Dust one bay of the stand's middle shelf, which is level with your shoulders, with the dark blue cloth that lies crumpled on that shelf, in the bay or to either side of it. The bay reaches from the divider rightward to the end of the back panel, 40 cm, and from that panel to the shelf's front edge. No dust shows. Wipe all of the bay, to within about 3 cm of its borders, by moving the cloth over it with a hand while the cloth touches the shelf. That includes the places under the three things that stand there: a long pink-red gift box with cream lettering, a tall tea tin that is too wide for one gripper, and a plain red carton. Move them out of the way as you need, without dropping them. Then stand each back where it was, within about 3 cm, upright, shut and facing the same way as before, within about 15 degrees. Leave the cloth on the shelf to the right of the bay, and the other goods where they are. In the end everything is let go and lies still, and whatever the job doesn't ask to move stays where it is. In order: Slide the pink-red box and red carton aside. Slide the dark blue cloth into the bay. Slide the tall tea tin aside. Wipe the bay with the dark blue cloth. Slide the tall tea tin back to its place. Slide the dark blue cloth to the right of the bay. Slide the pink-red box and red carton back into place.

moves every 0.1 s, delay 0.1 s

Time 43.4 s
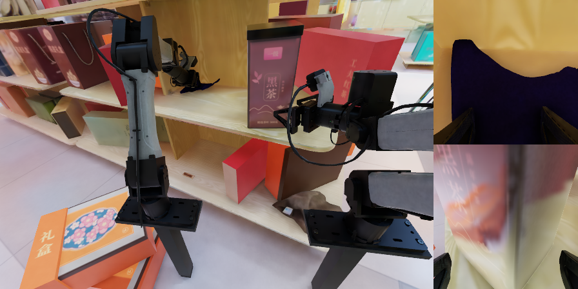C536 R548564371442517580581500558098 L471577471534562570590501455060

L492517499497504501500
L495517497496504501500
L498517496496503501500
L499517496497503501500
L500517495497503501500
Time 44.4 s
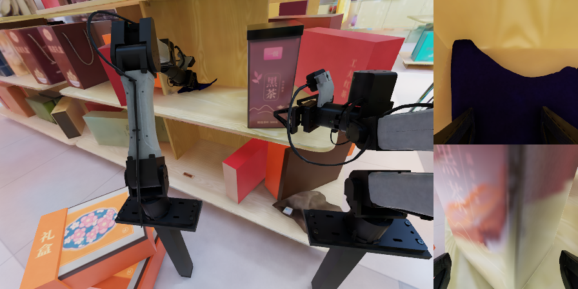C536 R548564371442517580581500558098 L468577472537562569588501453060

L500516496496500501500
L500515496496500501500
L500515496496500501500
L501515504496500501500
L502515512496501501500
L503515510497502501500
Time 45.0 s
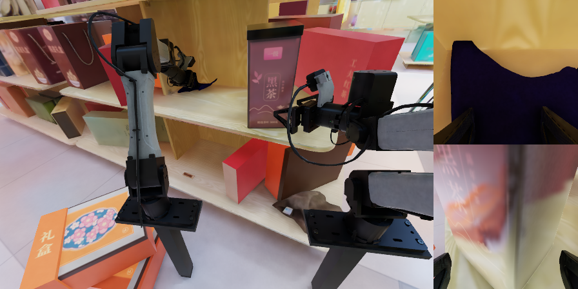C536 R548564371442517580581500558098 L469577472538562568587500451060

L504515505498502502500
L495515489498502503500
L487516476498503503500
L480517464498503503500
L481517465496502504500
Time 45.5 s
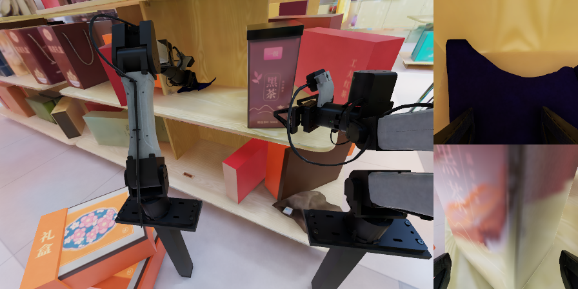C536 R548564371442517580581500558098 L467577472541560568586499448060

L478517464495502504500
L476517461495502504500
L472516456495502503500
L477516464496501503500
L478515463496500503500
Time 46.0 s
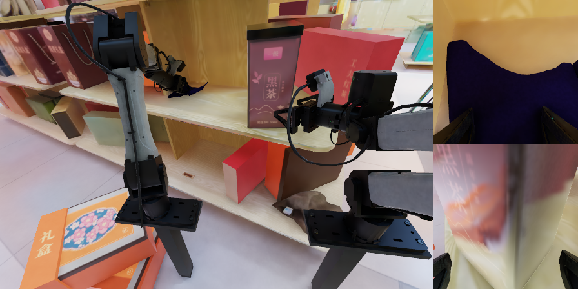C536 R548564371442517580581500558098 L459577460543561566584500445060

L479516459495500503500
L475516454495500503500
L479515463496500503500
L480515462495500503500
L479515458495500503500
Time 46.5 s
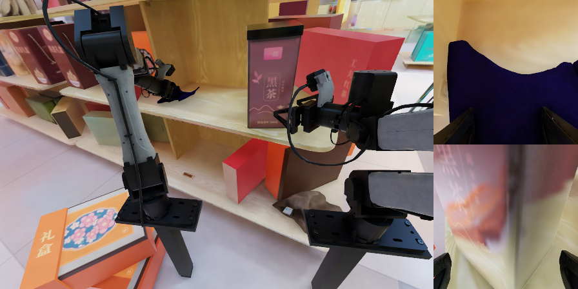C536 R548564371442517580581500558098 L450577448545560566583501444060

L475515452495499503500
L479515461495499504500
L480515461495499504500
L479516458495499504500
L475516452494499504500
